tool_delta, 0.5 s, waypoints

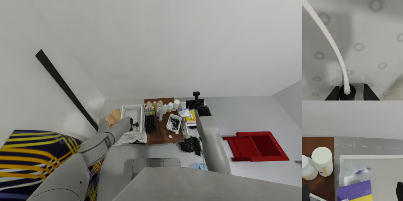R 355 694 432, 9 63 77, 99 -15 0, 89. L -244 1065 295, -17 98 -9, 28 -4 -96, 25. Base. Camera 1086, 0 84 54, 100 0 0

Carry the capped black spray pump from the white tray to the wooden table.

R500500500 L501498499501500500489 B500500500
